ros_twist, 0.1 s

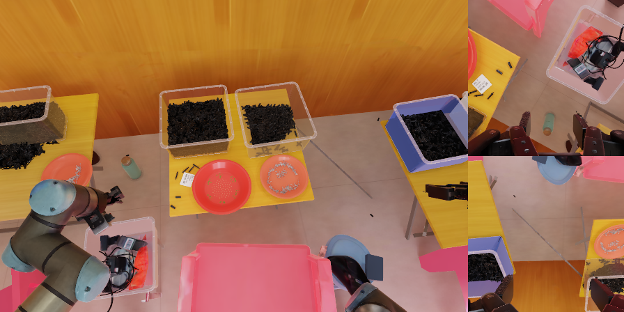R 372 -531 423, 49 -1 -87, 0 100 -1, 88. L 437 393 263, 26 -1 -97, -50 85 -14, 53. Camera 123 31 1129, 47 -3 -88, -7 -100 0

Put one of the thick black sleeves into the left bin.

right_twist: {linear: {x: 0.000, y: 0.000, z: 0.000}, angular: {x: 0.00, y: 0.00, z: 0.00}}
right_gripper: {position: 0.088}
left_twist: {linear: {x: 0.073, y: -0.166, z: -0.201}, angular: {x: -0.25, y: 0.31, z: 0.65}}
left_gripper: {position: 0.054}
